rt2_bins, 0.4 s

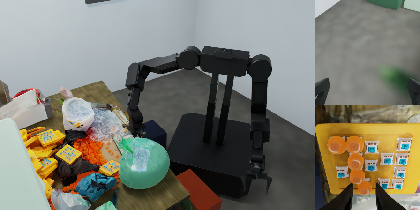R 380 -455 38, -1 0 -100, 78 -62 -1, 29. L 609 279 78, 83 9 -55, 1 -99 -15, 99. Base. Camera 1624 99 1222, -78 -26 -56, -32 95 0

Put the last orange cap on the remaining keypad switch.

0 126 129 135 129 133 127 180 128 128 128 128 128 128 2 128 128 128
